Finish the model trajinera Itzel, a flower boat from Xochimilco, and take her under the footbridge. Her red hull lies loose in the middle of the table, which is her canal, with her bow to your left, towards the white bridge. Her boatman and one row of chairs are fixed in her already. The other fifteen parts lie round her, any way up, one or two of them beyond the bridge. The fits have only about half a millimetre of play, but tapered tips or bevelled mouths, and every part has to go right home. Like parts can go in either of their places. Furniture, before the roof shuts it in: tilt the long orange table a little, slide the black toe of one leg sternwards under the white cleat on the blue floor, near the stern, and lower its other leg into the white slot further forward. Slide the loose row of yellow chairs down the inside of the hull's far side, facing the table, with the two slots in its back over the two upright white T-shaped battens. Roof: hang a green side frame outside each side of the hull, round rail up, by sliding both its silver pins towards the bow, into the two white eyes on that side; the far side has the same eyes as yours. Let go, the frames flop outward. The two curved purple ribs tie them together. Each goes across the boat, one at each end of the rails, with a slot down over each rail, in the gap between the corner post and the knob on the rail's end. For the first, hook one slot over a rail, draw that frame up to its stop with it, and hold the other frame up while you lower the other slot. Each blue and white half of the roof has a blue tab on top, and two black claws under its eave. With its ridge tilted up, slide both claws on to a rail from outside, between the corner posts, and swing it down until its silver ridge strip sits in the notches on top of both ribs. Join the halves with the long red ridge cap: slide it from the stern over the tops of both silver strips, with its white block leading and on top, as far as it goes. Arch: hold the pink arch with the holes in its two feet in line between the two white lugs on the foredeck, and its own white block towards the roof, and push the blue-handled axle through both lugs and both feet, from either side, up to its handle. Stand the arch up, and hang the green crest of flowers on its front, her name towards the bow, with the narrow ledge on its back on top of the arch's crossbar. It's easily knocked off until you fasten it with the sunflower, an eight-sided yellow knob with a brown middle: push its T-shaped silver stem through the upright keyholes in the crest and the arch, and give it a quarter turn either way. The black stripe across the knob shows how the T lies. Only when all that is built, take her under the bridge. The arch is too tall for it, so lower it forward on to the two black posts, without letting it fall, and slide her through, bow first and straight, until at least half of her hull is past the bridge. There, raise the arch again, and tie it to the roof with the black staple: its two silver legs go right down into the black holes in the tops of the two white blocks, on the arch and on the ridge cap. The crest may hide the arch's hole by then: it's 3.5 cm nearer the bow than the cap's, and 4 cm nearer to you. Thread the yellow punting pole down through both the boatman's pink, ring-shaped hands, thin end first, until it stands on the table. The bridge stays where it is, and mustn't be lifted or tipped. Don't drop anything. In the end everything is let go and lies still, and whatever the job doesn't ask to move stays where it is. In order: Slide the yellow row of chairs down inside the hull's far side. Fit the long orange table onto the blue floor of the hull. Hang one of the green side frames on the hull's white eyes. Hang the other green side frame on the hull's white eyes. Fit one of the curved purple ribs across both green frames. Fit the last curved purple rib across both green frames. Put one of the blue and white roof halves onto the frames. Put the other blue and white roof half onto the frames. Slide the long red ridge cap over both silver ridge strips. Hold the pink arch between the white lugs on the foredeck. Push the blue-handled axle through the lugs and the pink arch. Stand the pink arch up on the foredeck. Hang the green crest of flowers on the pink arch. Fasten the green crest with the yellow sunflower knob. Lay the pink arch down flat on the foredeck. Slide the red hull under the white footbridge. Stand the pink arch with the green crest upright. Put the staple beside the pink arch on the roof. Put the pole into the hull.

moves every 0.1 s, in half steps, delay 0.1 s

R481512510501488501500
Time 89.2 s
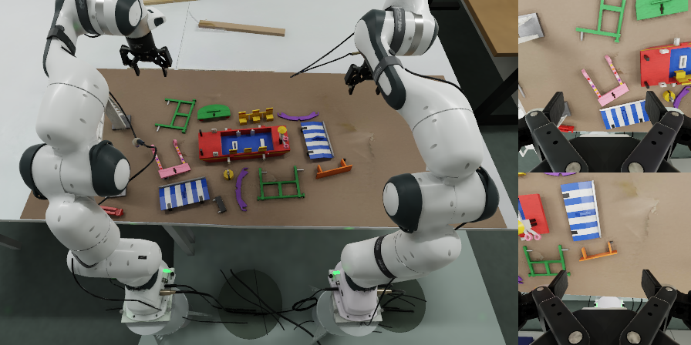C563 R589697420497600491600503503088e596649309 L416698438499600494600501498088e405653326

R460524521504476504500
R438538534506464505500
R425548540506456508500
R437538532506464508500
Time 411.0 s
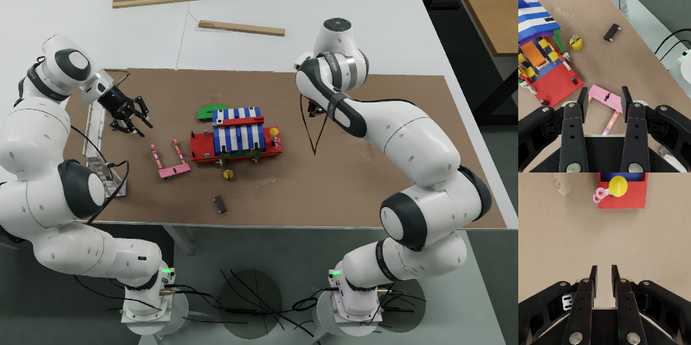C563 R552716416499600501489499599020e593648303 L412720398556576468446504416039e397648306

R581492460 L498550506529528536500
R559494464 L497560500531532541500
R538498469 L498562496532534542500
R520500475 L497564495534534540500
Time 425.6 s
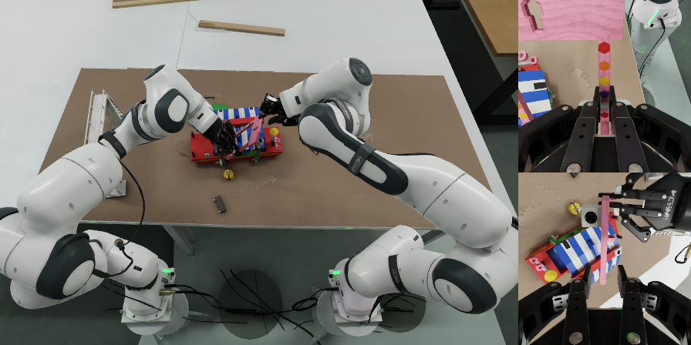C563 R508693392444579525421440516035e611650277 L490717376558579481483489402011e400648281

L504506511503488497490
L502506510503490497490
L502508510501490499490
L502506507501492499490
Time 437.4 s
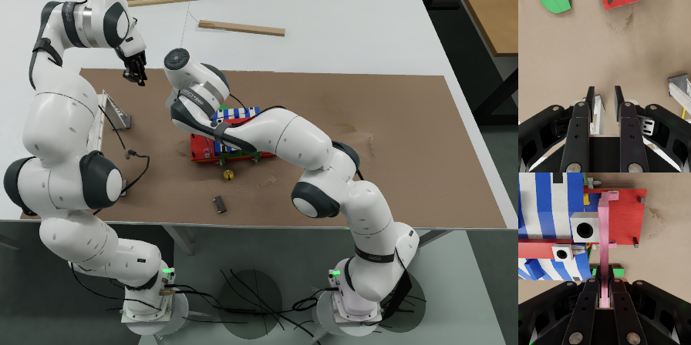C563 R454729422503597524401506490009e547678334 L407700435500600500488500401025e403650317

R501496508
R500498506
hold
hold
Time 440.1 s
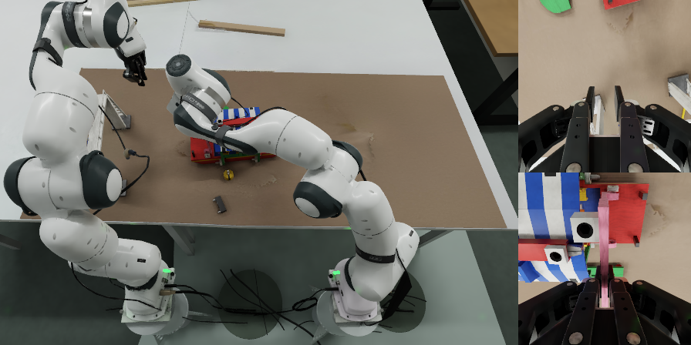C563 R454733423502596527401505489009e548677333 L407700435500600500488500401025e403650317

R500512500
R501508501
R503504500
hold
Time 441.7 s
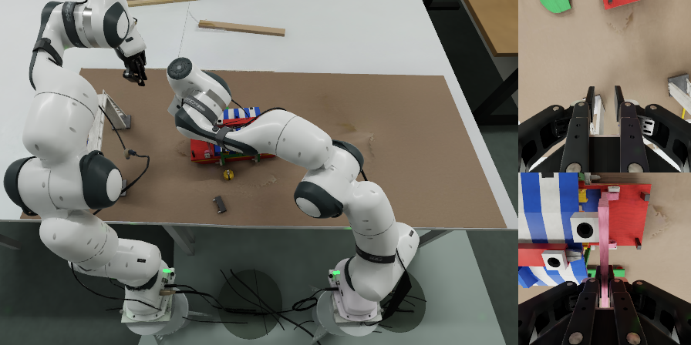C563 R455735423503596527401506490009e549676333 L407700435500600500488500401025e403650317

R497508500
R496508502
R494506500
R494506500
R494506500
R494506500
R494506500
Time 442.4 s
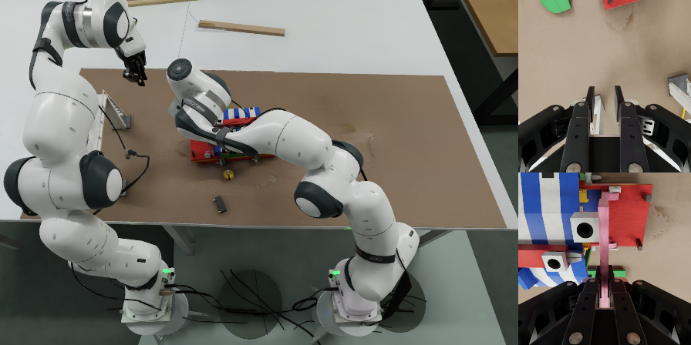C563 R455736423503596527401506490009e549676333 L407700435500600500488500401025e403650317

R494504500
R494500500
R494498500
R496496502
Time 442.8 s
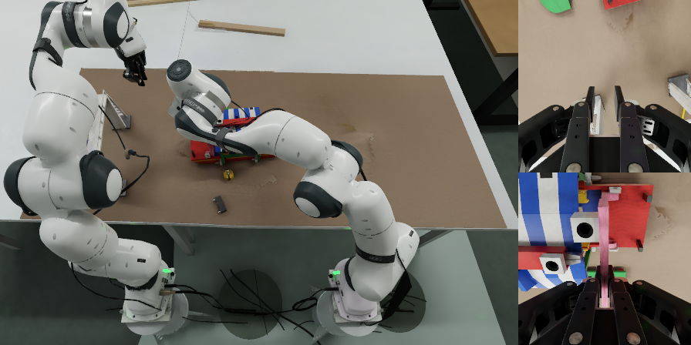C563 R455737423503596527401506490009e548677333 L407700435500600500488500401025e403650317

R497496500
hold
hold
R504498501
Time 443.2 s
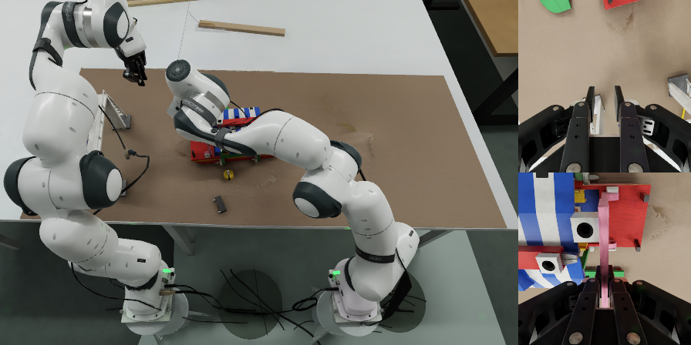C563 R454737423503596527401506489009e548677333 L407700435500600500488500401025e403650317

R504498501
R504498501
R506498502
R507500501
R506502502
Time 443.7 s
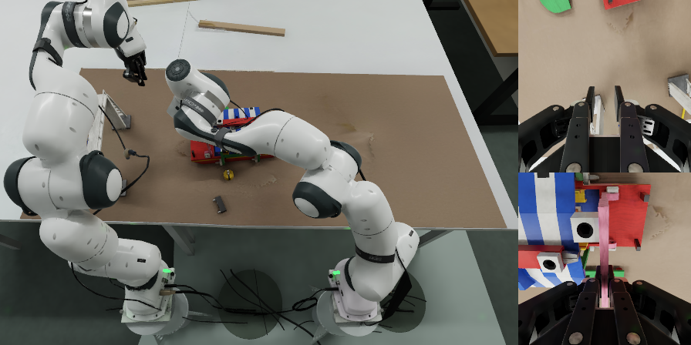C563 R454736423503596527401506490009e548677333 L407700435500600500488500401025e403650317

R506502502
R506502502
R506502502
R506502502
R504502501
R504502501
R504502501
R504500501
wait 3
L500468500499492501500
L500438500497482503500
L489400498495470503500
L477376499493464505500
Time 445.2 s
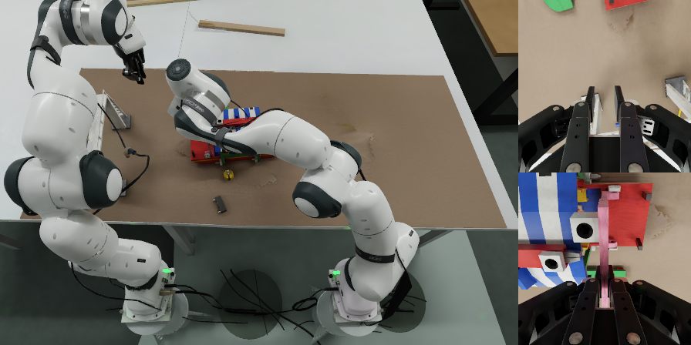C563 R454737423504596527401507490009e548677333 L407696434500600500493500400025e403650318

L451394504493462505500
L425422509495462506500
L409448510492462506500
L400468508492464506500
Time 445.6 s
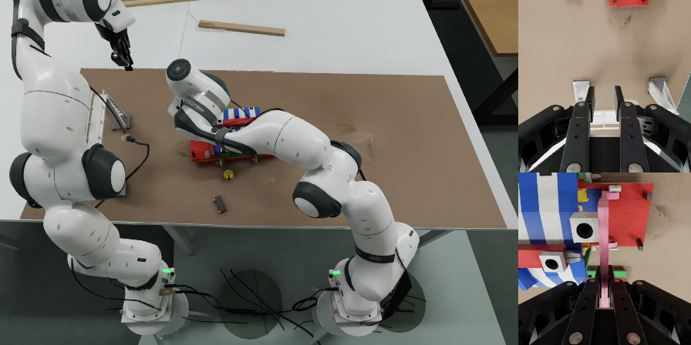C563 R455737423504596527401507490009e548677333 L402680432499600499512499401025e403652323

L398476506492466506500
L397482505493468507500
L424486502495476506500
L422488501495478506500
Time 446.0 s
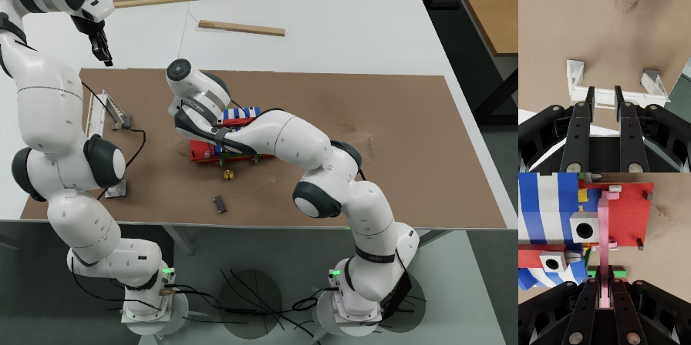C563 R455737423504596527401507490009e548677333 L387677433498600496528497404025e400654329

L419490498495476506500
R497500497 L405492496493474505500
R496500496 L423494496495480503500
R496502496 L422496498495480503506
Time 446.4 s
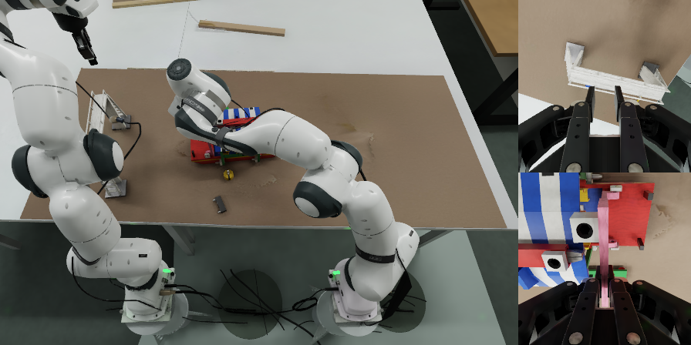C563 R455736423504596527401507490009e548677333 L376676432497600494540496408025e398657333

R496502496 L420498496495478503506
R496502496 L410500496495474503506
R497502497 L429500499496480502500
R497502497 L426508499496478502500
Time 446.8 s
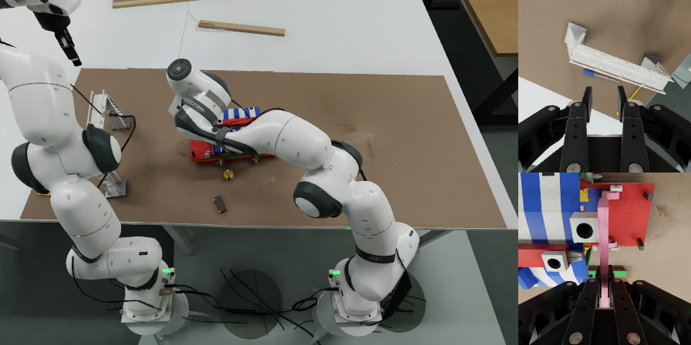C563 R455736423504596527401507490009e548677333 L364676431496600492550495413031e394660338

R497502497 L426514499496474502500
L415520497496470502500
L435516498496478502500
L436526497496476502500
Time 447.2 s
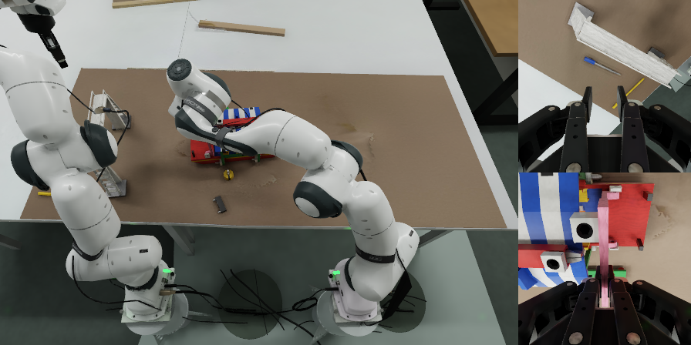C563 R455737423504596527401507490009e548677333 L352678431495599490560495420031e390663342

L436534497496472502500
L432540496496468502500
L429554496497464503505
L429566499497464503500
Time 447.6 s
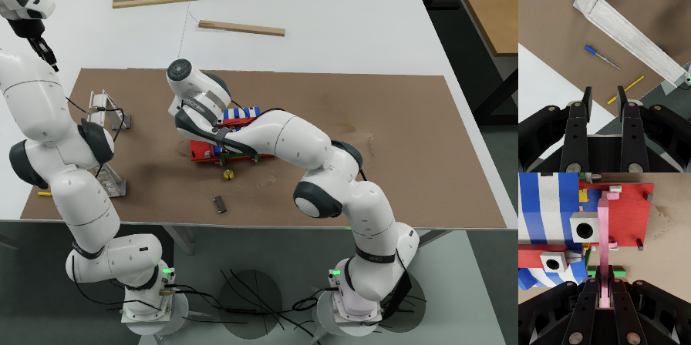C563 R455737423504596527401506490009e548677333 L342683430495599487571494430031e386666345

L439572497497464503500
L450580493496466502500
L458586493497466500500
L465590488497466500500
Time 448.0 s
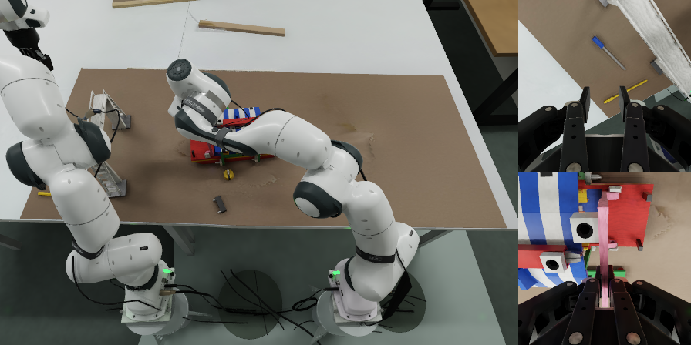C563 R455737423503596527401506490009e548677333 L333694431495599484583495444035e384666344

L479564484499474499500
L487564481499476499500
L492568482500474500500
L492580482499472501500
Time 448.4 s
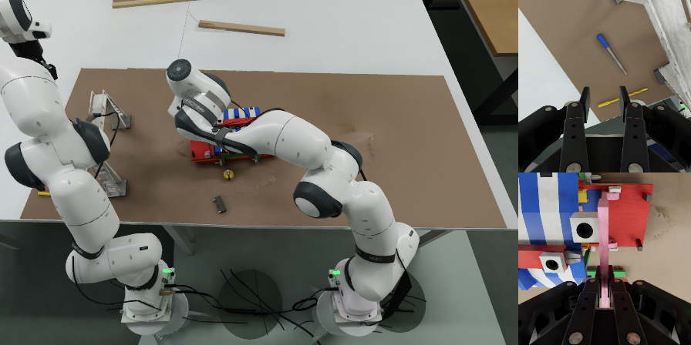C563 R455737423503596527401506489009e548677333 L328705431497598482590495457035e384666343

L496564480500478500500
L502570480499480501500
L506574481499478501500
L507584483499476501500
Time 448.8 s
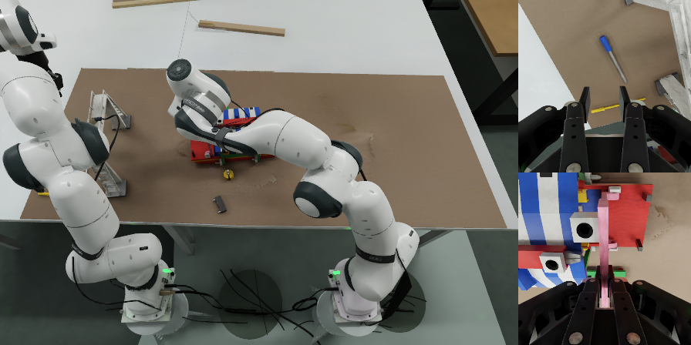C563 R455737423503596527401506490009e548677333 L326717431498598481595496468035e385665342

L507566483499482501500
L507568483500480500505
L507572483500478500505
L507582483499476501505
